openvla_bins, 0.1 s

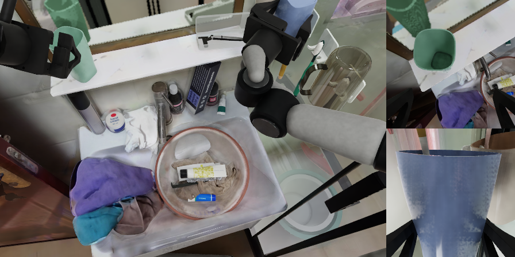R 192 -224 526, 61 -73 31, -79 -55 26, 66. L -248 -135 478, 12 -16 98, 96 25 -8, 88. Camera 954, -1 -48 -88

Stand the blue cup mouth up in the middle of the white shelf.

127 121 113 130 129 127 169 128 128 128 128 128 128 250
